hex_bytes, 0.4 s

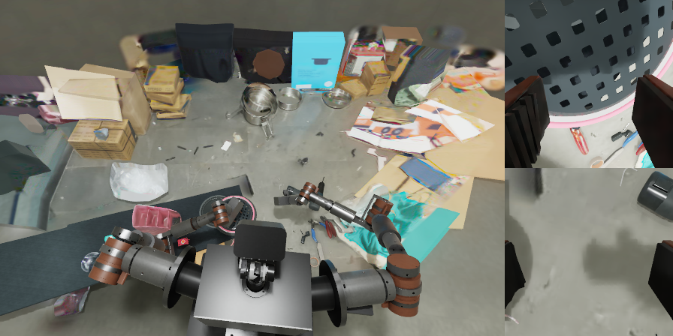R 202 1332 714, -19 86 48, 98 11 19, 71. L -58 1302 596, 25 94 25, 55 -35 76, 45. Camera 1540, 2 82 57, 100 -2 0

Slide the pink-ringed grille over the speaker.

7C593380B76484688C00F76B88284B88A83E74C61D
